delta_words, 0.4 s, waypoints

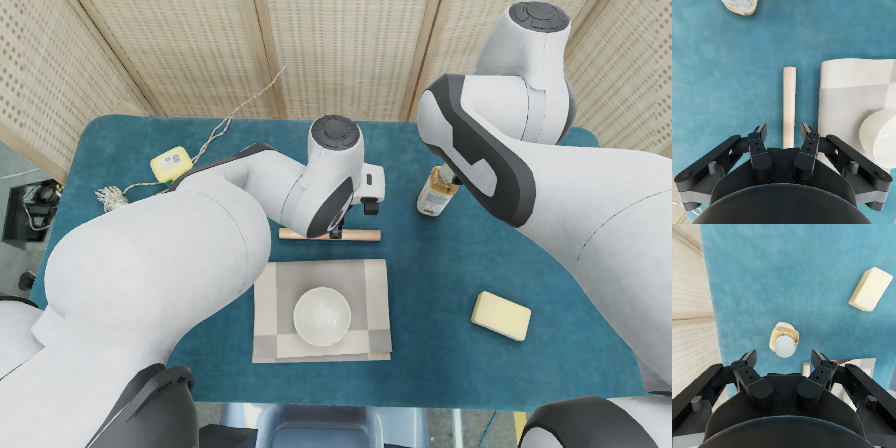R 239 648 383, 0 100 0, -2 0 -100, 85. L 3 773 309, 1 100 0, -2 0 -100, 55. Camera 862, 0 93 36, 100 0 0

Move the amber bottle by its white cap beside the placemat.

R up 1 near 2 tipaway 0 open 1 L left 4 up 6 near 8 tipleft 1 open 1
